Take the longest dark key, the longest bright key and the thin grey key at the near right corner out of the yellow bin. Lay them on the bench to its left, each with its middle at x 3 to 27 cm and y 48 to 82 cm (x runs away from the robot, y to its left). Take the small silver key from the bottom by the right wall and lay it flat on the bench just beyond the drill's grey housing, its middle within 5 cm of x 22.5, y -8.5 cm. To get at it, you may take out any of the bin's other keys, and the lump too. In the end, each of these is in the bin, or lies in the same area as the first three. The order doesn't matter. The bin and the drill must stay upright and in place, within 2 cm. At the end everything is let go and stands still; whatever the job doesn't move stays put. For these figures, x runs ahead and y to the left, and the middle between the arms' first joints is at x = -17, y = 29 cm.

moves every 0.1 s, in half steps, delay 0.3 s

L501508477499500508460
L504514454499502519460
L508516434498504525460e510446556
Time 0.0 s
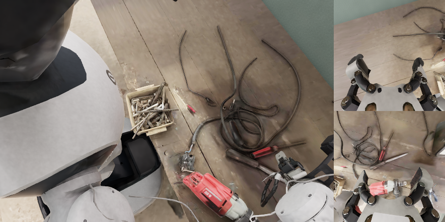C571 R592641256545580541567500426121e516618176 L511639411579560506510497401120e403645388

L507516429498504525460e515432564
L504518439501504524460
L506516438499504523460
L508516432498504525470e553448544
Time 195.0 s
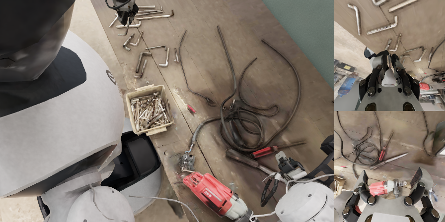C571 R592641256545580541567500426121e516618176 L466669402505600499599495487007e418549396

L470500572506486507493
L480500548503490503493
L481506546503490503493
L479510556503490503493
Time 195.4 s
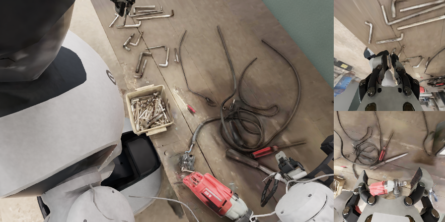C571 R592641256545580541567500426121e516618176 L462669413503600502600497494007e419548395

L475512567502488505493
L483510543501490503493
L488532530501494503493
L491550522501494503493
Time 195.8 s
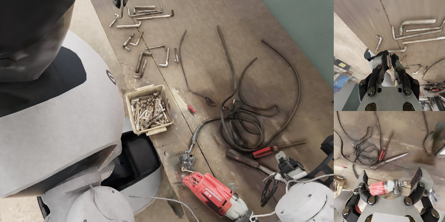C571 R592641256545580541567500426121e516618176 L458670424501600504600499501007e419551397

L492554520
L495542513
L497534507
L499530502
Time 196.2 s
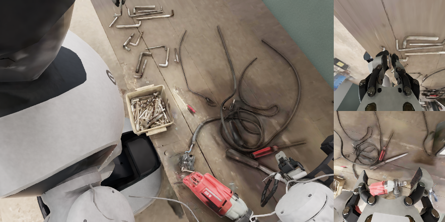C571 R592641256545580541567500426121e516618176 L456678430499600505600501505007e421556401

L501526498
L503522497
L503518499
L503514499
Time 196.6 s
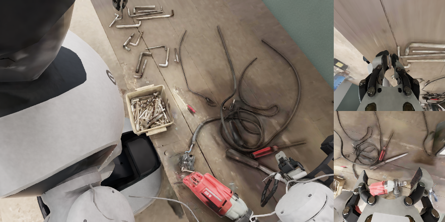C571 R592641256545580541567500426121e516618176 L455684431499600505600501506007e422561404

L503512499
L503512499
L503512499
L501510498
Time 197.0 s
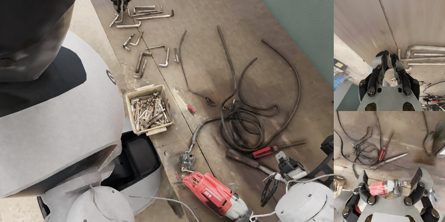C571 R592641256545580541567500426121e516618176 L456687431499600505600501505007e423563405

L503506499
L501504498
hold
hold
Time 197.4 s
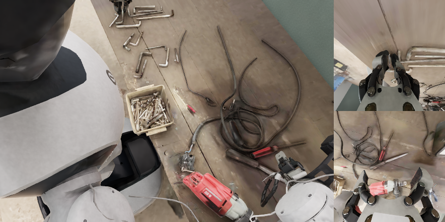C571 R592641256545580541567500426121e516618176 L456689431499600505600501505007e423565405

hold
L501500498500498500514
L501500498500498500507
L501500498500500500505
hold
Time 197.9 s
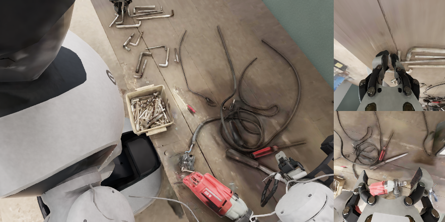C571 R592641256545580541567500426121e516618176 L456689431499600505600501506009e423565405

hold
hold
hold
L503472499
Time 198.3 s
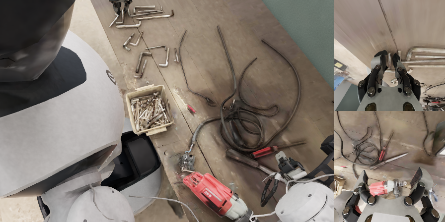C571 R592641256545580541567500426121e516618176 L456689431499600505600501506014e423564405

L503444499
L506414496
L505398489499502497500
L516424467498508495500
L521458448498512495500
L522478436495512496500
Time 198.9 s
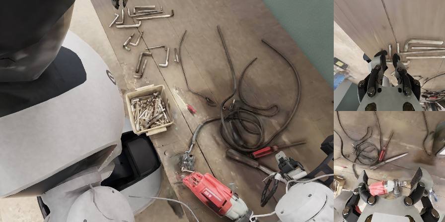C571 R592641256545580541567500426121e516618176 L456674429499600504600501505014e421556400

L524488436495514496500
L527494433495514496500
L529498430496514494500
L517498457497510497500
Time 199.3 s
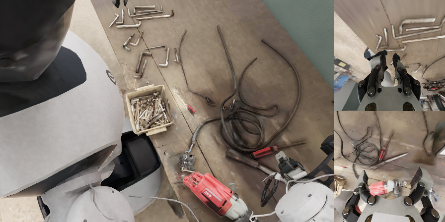C571 R592641256545580541567500426121e516618176 L460668418503600501600497497014e418549396

L516500455497510497500
L521500444498512495500
L527500429496514494500
L517500457497510497500
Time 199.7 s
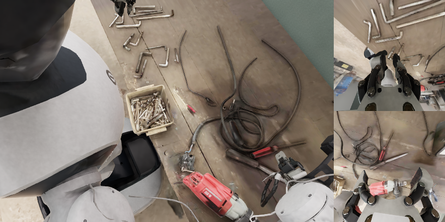C571 R592641256545580541567500426121e516618176 L464668407506600499599494489014e418548395

L516500455496510498500
L522500442495512496500
L525500428493514495500
L516502457497510497500
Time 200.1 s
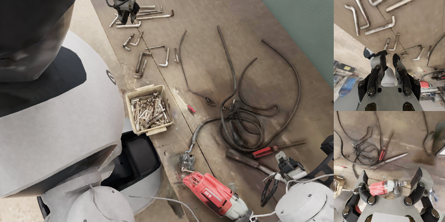C571 R592641256545580541567500426121e516618176 L469668397509600496598491482014e419548395

L516502457497510497500
L522502442495512496500
L525502428493514495500
L514502456497510497500
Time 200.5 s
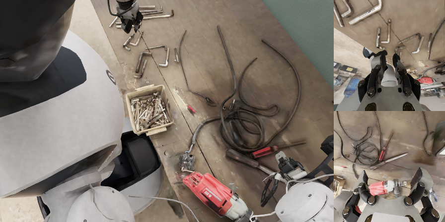C571 R592641256545580541567500426121e516618176 L472668387511599493596488475014e420548395

L514502456497510497500
L520502441497512497500
L523502427495514496500
L514502456496510498500
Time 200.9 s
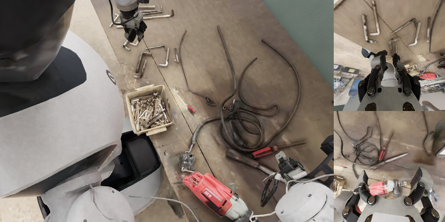C571 R592641256545580541567500426121e516618176 L476668377513599489593484468014e423549396

L514502456496510498500
L519500443497512497500
L523502429495516496500
L512502455497510497500
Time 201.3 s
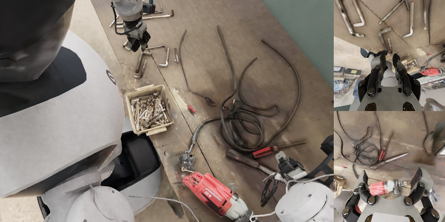C571 R592641256545580541567500426121e516618176 L480669366515598486590481462014e429550396

L512502455497510497500
L518502440495512496500
L521502429495516496500
L510502454496510498500
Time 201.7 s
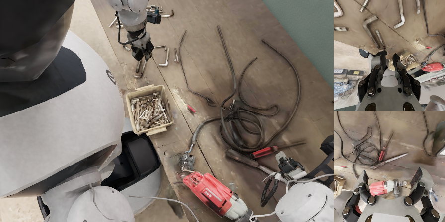C571 R592641256545580541567500426121e516618176 L484669355517597482586477455014e437551395

L510502454496510498500e529514499
L516502440497512497500e539516494
L519502428496514494500
L512502455497510497500
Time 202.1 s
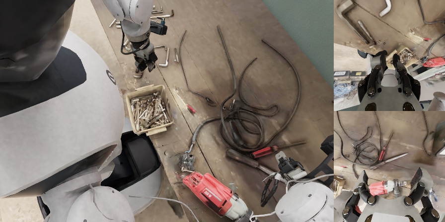C571 R592641256545580541567500426121e516618176 L487669345518596478582473449014e443551393

L510502454496510498500
L516502440495512496500
L519502428496514494500
L509502456497510497500
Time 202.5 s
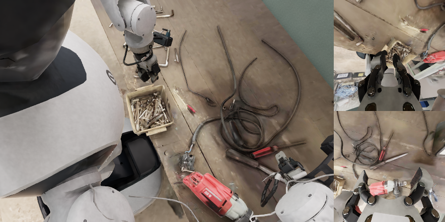C571 R592641256545580541567500426121e516618176 L490669335519595475577470444014e451554391

L510510459496508498500e532520490
L513516453496508498500
L512518451496508498500
L509514463499506497500
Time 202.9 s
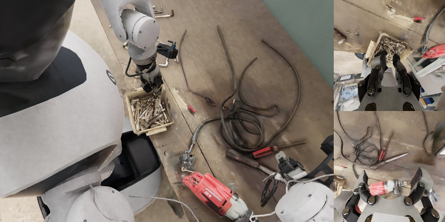C571 R592641256545580541567500426121e516618176 L493670323520594471572466439014e459556387

L508518475
L504522484
L502522490
L503518493e513520501
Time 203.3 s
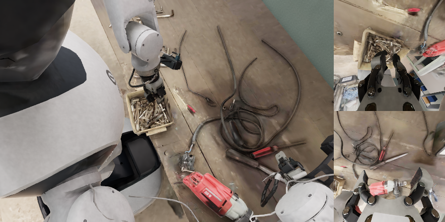C571 R592641256545580541567500426121e516618176 L495673316520593468568464436014e466560384

L502514494e509518504
L502512494
L502510496
L502510494500502500500
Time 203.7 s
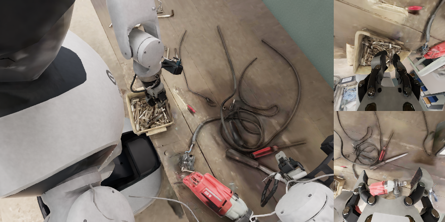C571 R592641256545580541567500426121e516618176 L495676314520593469568464436014e469562383

L502512494
L502508496
hold
hold
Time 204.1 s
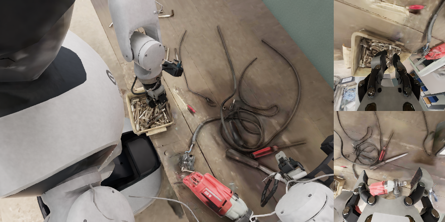C571 R592641256545580541567500426121e516618176 L496678313520593468568464436014e471564382

hold
L500506500
L501510498
L501512498
L501510498
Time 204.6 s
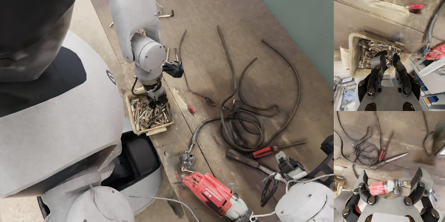C571 R592641256545580541567500426121e516618176 L496679313520593468568464436014e472565382

L500510500
L501510498
L501510498
L501510498
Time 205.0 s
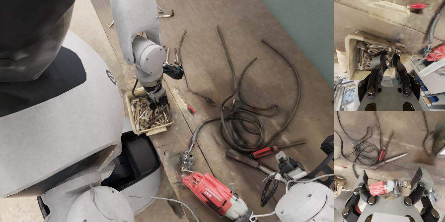C571 R592641256545580541567500426121e516618176 L496681312519593468568464436014e473567381

L501512498
L501510498
L501510498
L503510499
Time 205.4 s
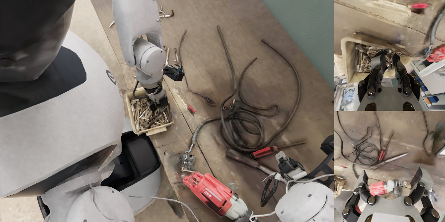C571 R592641256545580541567500426121e516618176 L496683312520593468568464436014e474568381

L501510498
L500506500
hold
hold
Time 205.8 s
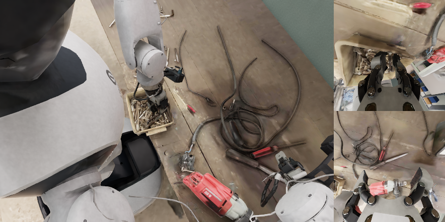C571 R592641256545580541567500426121e516618176 L497684311519593468568464436014e475569380

hold
L499502502500500500485
L500502500500500500485
L500500500500500500493
L500500500500500500493
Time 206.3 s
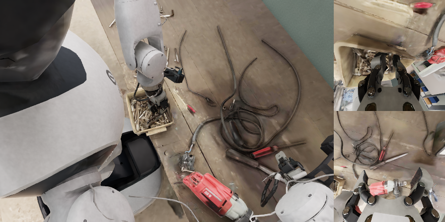C571 R592641256545580541567500426121e516618176 L497685311519593468568464436011e475570380

L500500500500500500493
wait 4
L494488510
L485476520
L487458521
L491448516
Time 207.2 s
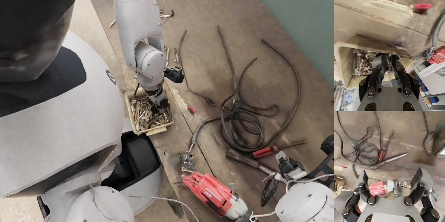C571 R592641256545580541567500426121e516618176 L497685312519593468568464436008e475569380

L498434514
L502424516
L507446540497498497493e432478544
L509474562495494496493e429502557
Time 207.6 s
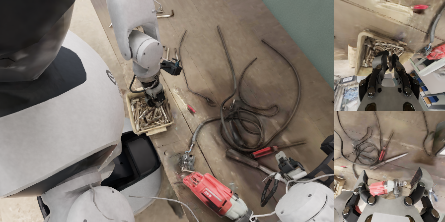C571 R592641256545580541567500426121e516618176 L494675316518593468568465436008e466563385

L504490569496492498493
L504494569497494497493
L505496571497494497493
L504498575496492498493
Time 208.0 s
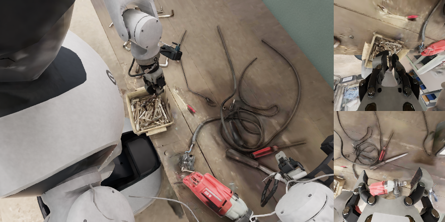C571 R592641256545580541567500426121e516618176 L495668326521592467569462438008e454559393

L506498576497492497493
L506498576497492497493e434522534
L506498574496494498493e436524530
L506498574496492498493
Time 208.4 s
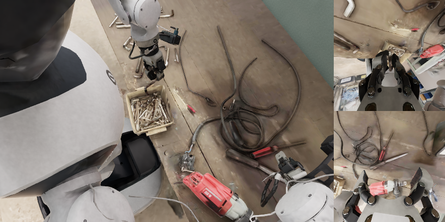C571 R592641256545580541567500426121e516618176 L495668339523591466570460441008e443560399

L507498577497492497493
L507498577497492497493
L508506575497494497493
L507514572497494497493
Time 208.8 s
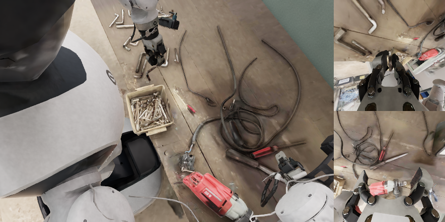C571 R592641256545580541567500426121e516618176 L496668356526590465572458445008e431564404

L504518569499494497493e471528514
L504536549e490534513
L504550528498496499493
L500552515
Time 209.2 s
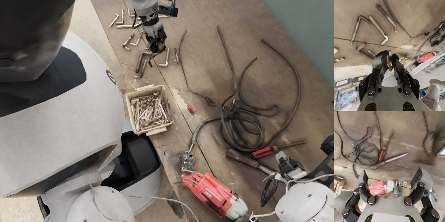C571 R592641256545580541567500426121e516618176 L496670368529589464573456448008e425567406

L500540511
L500532504
L502526501
L502522501
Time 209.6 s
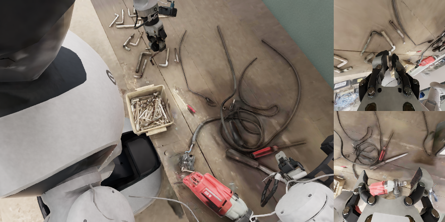C571 R592641256545580541567500426121e516618176 L497680374530589464574455449008e427573408

L503518499
L503514499e501514503
L503510499e498512504
L502510501
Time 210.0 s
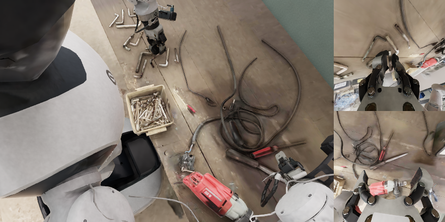C571 R592641256545580541567500426121e516618176 L497685375530589464574455449008e429575408

L502510501
L503510499
L503506499
hold
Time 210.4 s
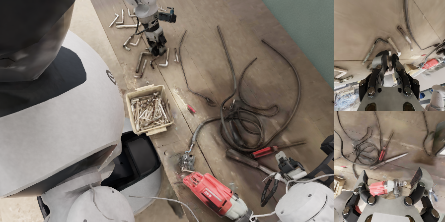C571 R592641256545580541567500426121e516618176 L497687375530589464574455450008e430577409

L504498500
L504498500
L504498500
hold
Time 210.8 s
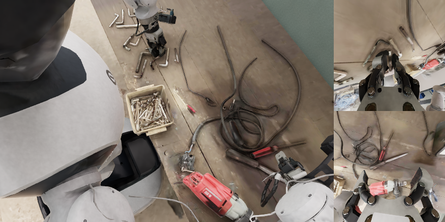C571 R592641256545580541567500426121e516618176 L497688375530589464574455449008e431577409

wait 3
L500500500498500499514
L500500500498500499511
L498500499500498500508
hold
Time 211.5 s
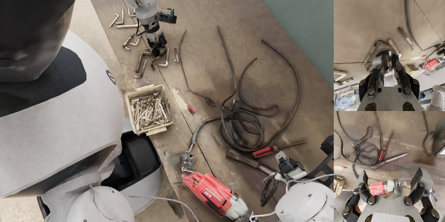C571 R592641256545580541567500426121e516618176 L497688375530588464573454449009e431577409

hold
hold
L500474500
L500448500
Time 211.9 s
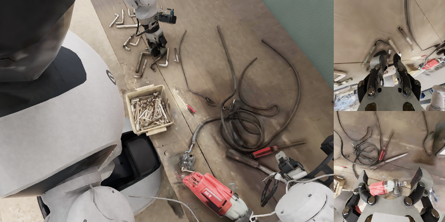C571 R592641256545580541567500426121e516618176 L497688375530588464573455450018e430577409

L503418493500502500500
L502402486
L504426458504506502500e476486496
L502460438504510506500e510492497
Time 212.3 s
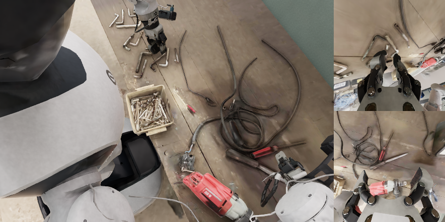C571 R592641256545580541567500426121e516618176 L496681374529589464574455450018e427575409

L499478428503510508500
L498492430505510509500
L495500427505512509500
L494504426505514509500
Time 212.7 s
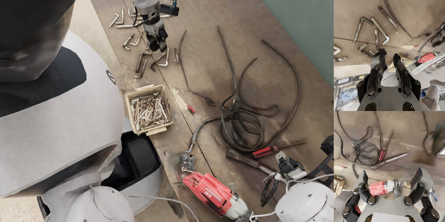C571 R592641256545580541567500426121e516618176 L497669366525590465573459446018e425571408

L494504426505514509500
L494504424505512509500
L494504426505512509500
L494502426505512509500
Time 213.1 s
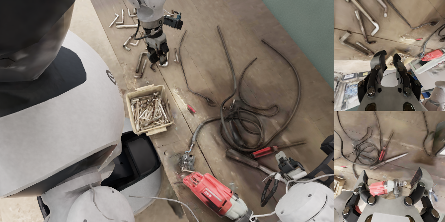C571 R592641256545580541567500426121e516618176 L497668350516593467571466439018e438568404

L496502425505512509500
L495504427505512509500
L497504428505512509500
L495504427505512509500e572478435
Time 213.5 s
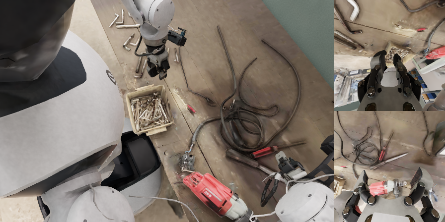C571 R592641256545580541567500426121e516618176 L496668335508595469569472433018e451565398

L497502428505512509500e569476427
L498508436506512507500
L500512442505510504500
L496514451504508506500
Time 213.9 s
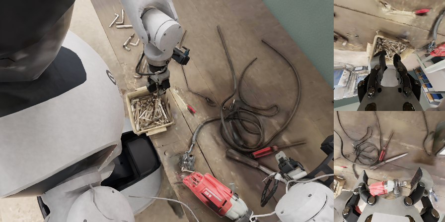C571 R592641256545580541567500426121e516618176 L495669322500596471566478428018e464564389

L497510460504508506500e534490445
L498516473e525488454
L500522489
L497522497
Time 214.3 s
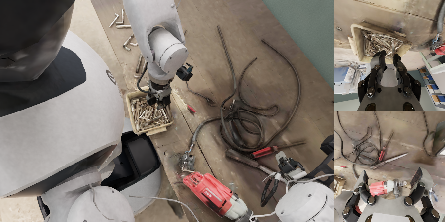C571 R592641256545580541567500426121e516618176 L495671310493596473562483423018e474563377

L496518494
L496514494e509498482
L497514497e508494480
L498512499
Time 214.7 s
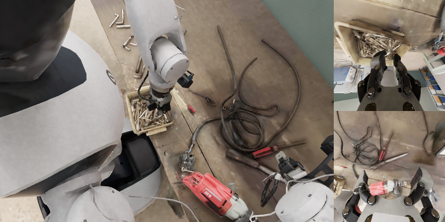C571 R592641256545580541567500426121e516618176 L495674307493596474561484423018e477563372

L498512499
L497512497
L498508499
L498504499
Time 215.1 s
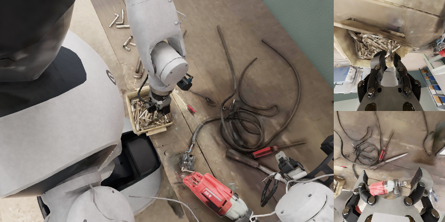C571 R592641256545580541567500426121e516618176 L495676307493596474561484423018e478563370

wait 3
L498506499500496500500
L498510499500492500500
L496510498502492501500
L496510498502490501500
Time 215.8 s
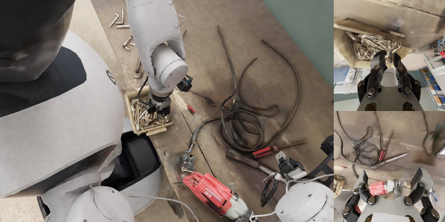C571 R592641256545580541567500426121e516618176 L495677306494596474562484423018e479564369

L497512497
L496512498
L498510499
L500510500
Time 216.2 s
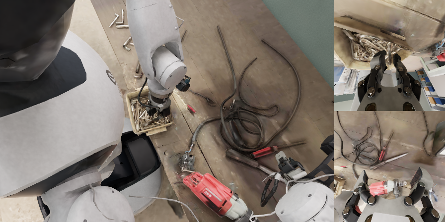C571 R592641256545580541567500426121e516618176 L495679305495597474567484427018e480565369

L498512499
L498512499
L499512497
L501512498
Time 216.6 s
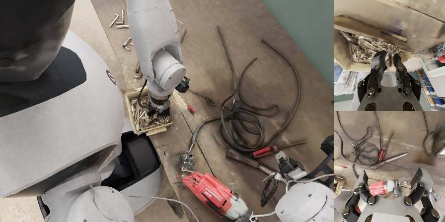C571 R592641256545580541567500426121e516618176 L494681305495597474567484427018e481566368

L498510499
L500506500
hold
hold
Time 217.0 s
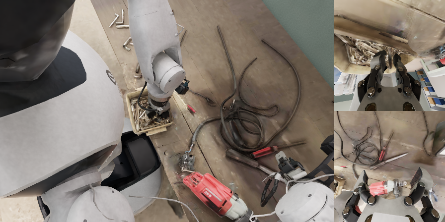C571 R592641256545580541567500426121e516618176 L494683304495597474567484427018e482568368

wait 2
L499500502500502500482
L499500502500500500482
L500500500499500502491
L500500500500500500491
